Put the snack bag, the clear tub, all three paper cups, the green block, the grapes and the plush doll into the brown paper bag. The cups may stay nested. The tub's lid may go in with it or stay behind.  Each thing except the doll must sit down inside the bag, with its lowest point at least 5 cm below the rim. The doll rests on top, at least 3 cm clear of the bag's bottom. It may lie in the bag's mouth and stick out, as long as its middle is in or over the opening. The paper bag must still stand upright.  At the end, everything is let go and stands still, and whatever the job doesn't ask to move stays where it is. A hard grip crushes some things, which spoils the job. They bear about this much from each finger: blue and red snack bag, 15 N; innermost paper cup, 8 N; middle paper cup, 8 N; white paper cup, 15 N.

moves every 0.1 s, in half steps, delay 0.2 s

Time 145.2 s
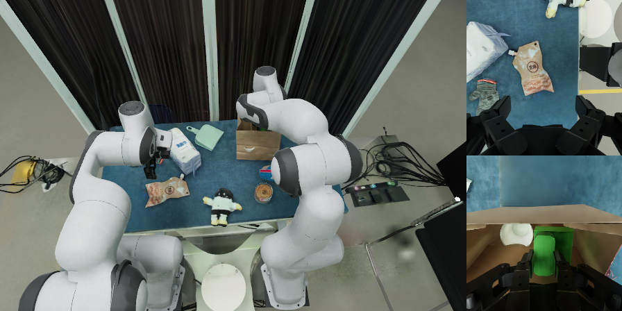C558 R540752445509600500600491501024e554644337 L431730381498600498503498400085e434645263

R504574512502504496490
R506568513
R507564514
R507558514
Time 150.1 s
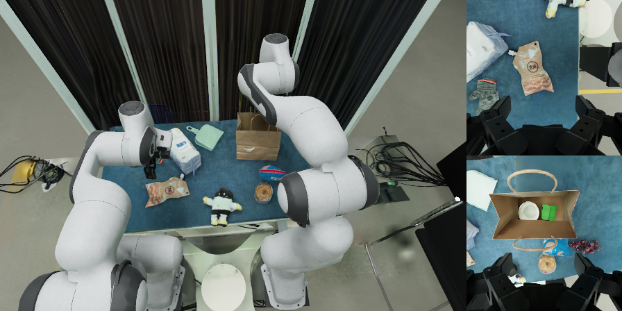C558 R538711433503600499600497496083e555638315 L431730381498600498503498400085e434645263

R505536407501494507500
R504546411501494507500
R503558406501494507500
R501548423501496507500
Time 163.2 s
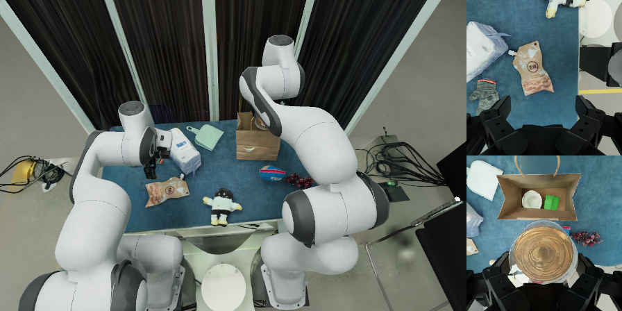C558 R537704424501600501600499499082e557637306 L431730381498600498503498400085e434645263

R495500535
R490502563499500502490
R484504588
R483506590
R481526596497500503490
R481542596496500505490
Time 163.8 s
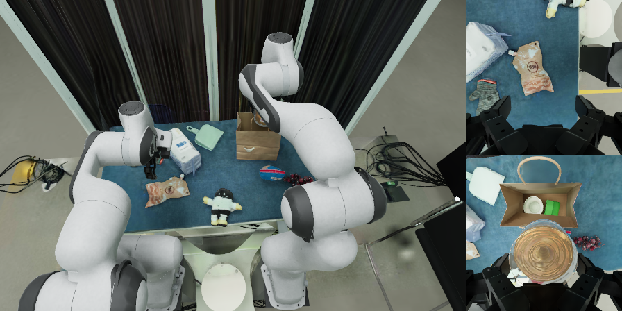C558 R536704430500600502600500499082e556637310 L431730381498600498503498400085e434645263

R485538574
R486556557494500504490
R485568542
R487576532
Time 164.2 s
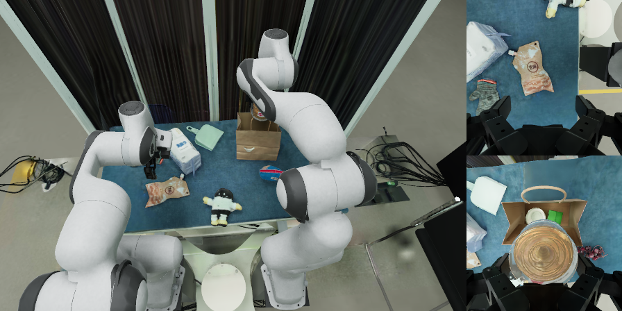C558 R534710440499600502600501499082e555638320 L431730381498600498503498400085e434645263

R486588524
R485596516498500506490
R485602509
R487576506
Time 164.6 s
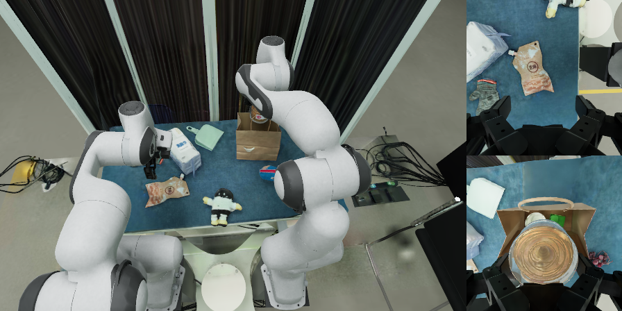C558 R534720444499600501600501499082e554640326 L431730381498600498503498400085e434645263

R490576504
R488578504
R487590506500500506490
R488572504
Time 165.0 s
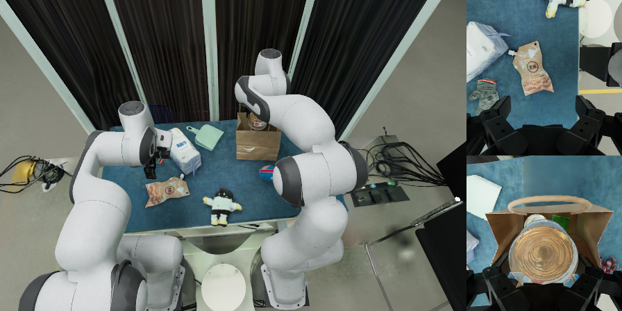C558 R533732444498600501600502499082e554641329 L431730381498600498503498400085e434645263

R490578504
R489582506
R488594508
R489576506
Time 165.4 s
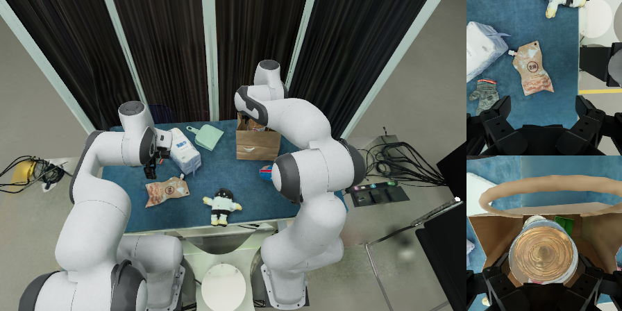C558 R532743444497600501600503498082e554642332 L431730381498600498503498400085e434645263

R487576506
R486570507
R486566507498498506490
R489556506
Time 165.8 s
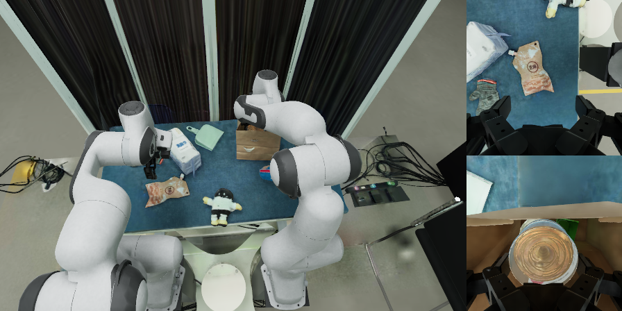C558 R532754444497600501600503498082e553644336 L431730381498600498503498400085e434645263

R489550506
R489542506
R489538506
R489534506
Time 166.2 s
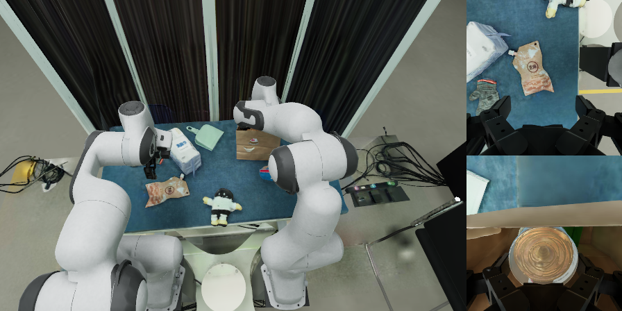C558 R531762445496600501600504498082e553645339 L431730381498600498503498400085e434645263

R491528505
R491526505
R491526505
R490528504
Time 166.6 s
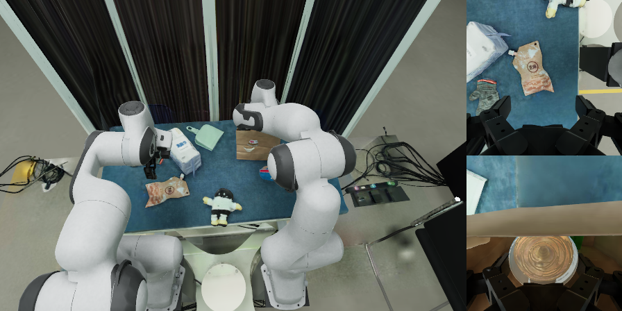C558 R530765445495600501600505498082e552646341 L431730381498600498503498400085e434645263

R490528504
R490524504
R491520505
R491514505499498502514
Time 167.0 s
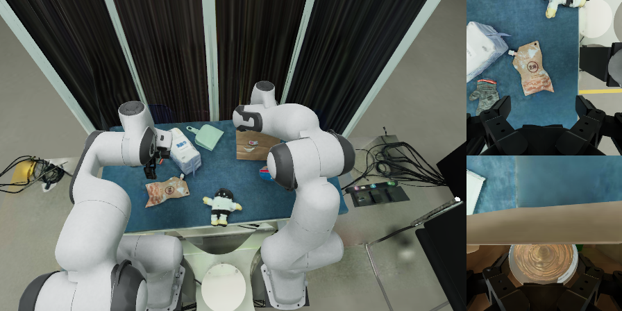C558 R530767445495600501600505498082e552647342 L431730381498600498503498400085e434645263

R491512505
R492510503
R492512503
R495512502
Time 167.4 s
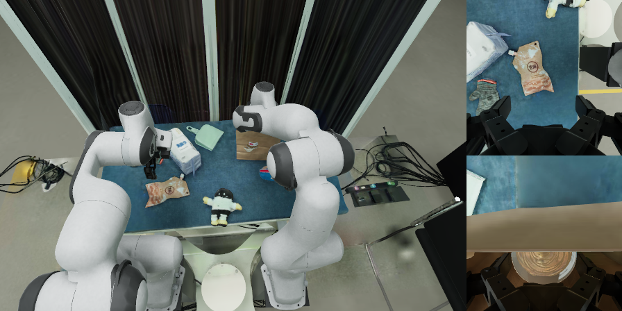C558 R530768445495600501600505498085e552647343 L431730381498600498503498400085e434645263

R497510503
R497508503
R498504506
R498500506
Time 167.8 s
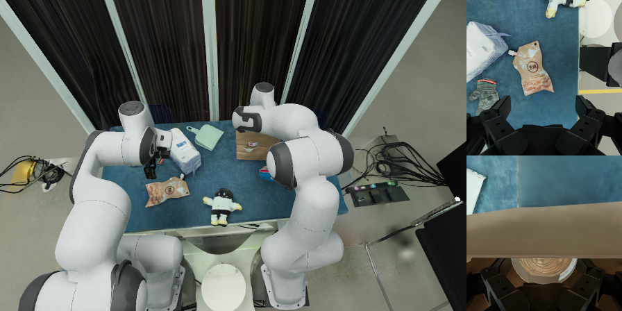C558 R529769445495600501600505499085e552647343 L431730381498600498503498400085e434645263

R498498506
R498498504
hold
hold
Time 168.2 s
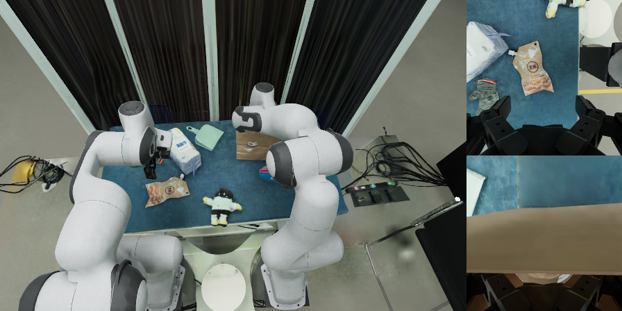C558 R529770445495600501600506499085e552648344 L431730381498600498503498400085e434645263

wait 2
R499484497
R501468498
R503438497
R509412495497500497500
R516378492
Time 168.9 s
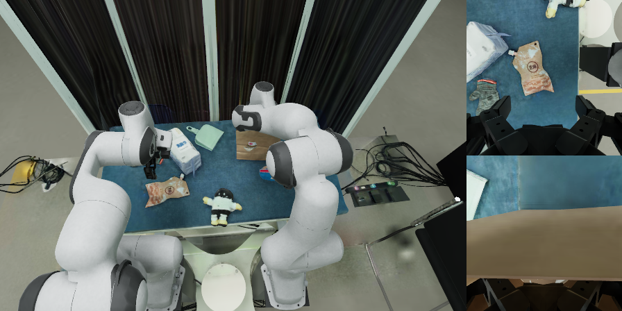C558 R529768446494600501600506499085e552648344 L431730381498600498503498400085e434645263

R525356491499500493500
R532344489499500491500
R539342490499502491500
R543358489500502489500
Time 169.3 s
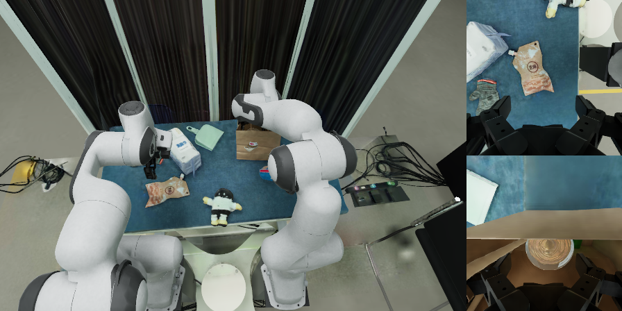C558 R528753447495600500600505500085e553645339 L431730381498600498503498400085e434645263

R544376492500502489500
R541410491500502489500
R536436491498502488500
R532464491497502490500
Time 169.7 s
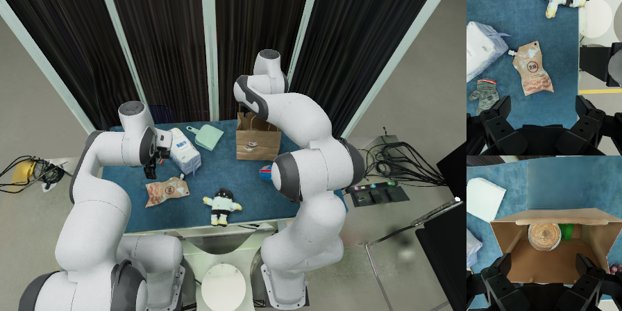C558 R531732447496600501600504500085e554642332 L431730381498600498503498400085e434645263

R527482492497502490500
R525492491499502493500
R525494491499502493500
R525496493499504493500
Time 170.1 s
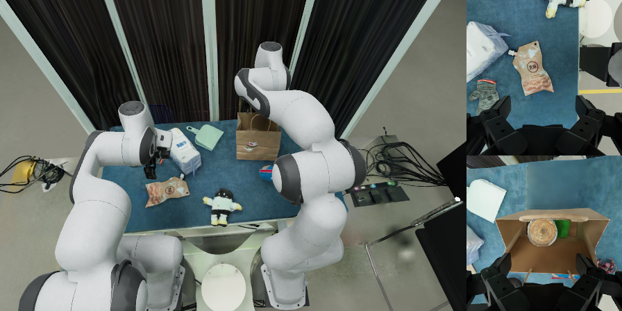C558 R532727447497600500600503500085e554641331 L431730381498600498503498400085e434645263

R525496493499504493500
R522494494500504494500
R513494494
R507494494
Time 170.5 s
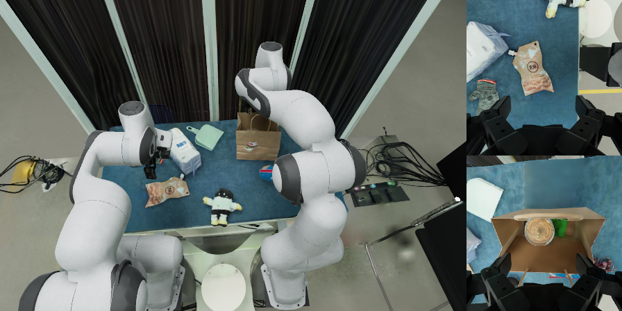C558 R534727447499600500600501500085e554641331 L431730381498600498503498400085e434645263

R500496494
R498498495
R498502495
R498504495
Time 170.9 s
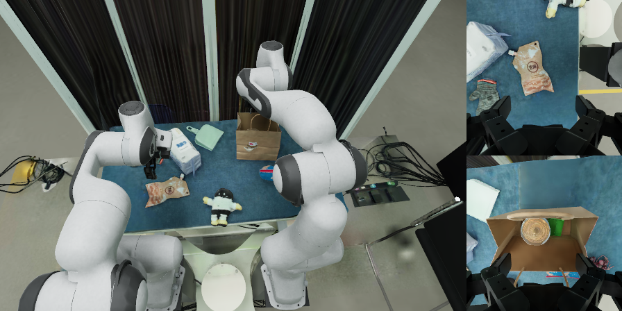C558 R535726447500600500600500499085e554641330 L431730381498600498503498400085e434645263

R497504497
R497504497
hold
hold
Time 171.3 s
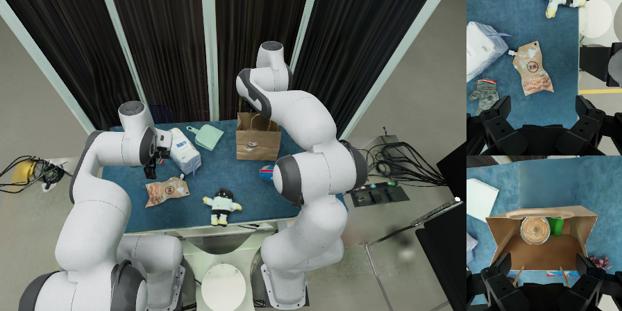C558 R535726446500600500600500499085e554641330 L431730381498600498503498400085e434645263

hold
R497500503
R498500504
R498500504
R498500504
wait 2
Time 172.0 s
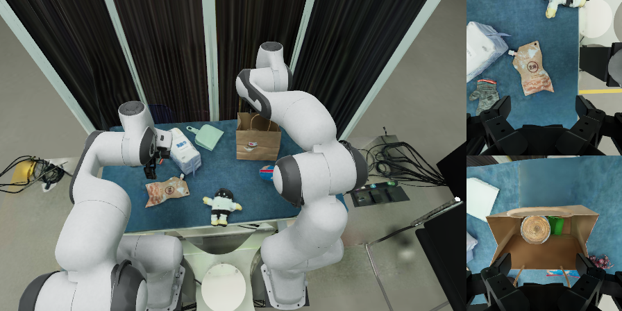C558 R535726446500600500600500499085e554641329 L431730381498600498503498400085e434645263

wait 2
R520500499
R538500498
R566500497
R593498495
R595496493
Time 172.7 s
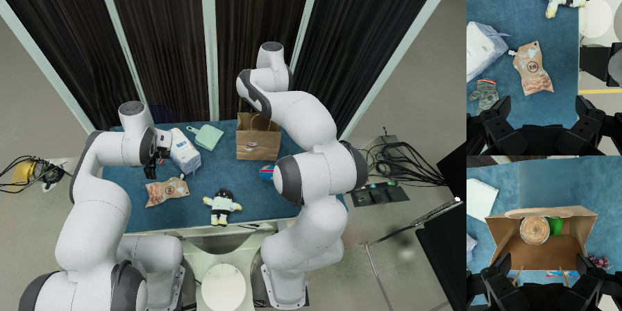C558 R536726446501600500600499498085e555641329 L431730381498600498503498400085e434645263

R601498491
R600500489499498502500
R600502487
R575500490
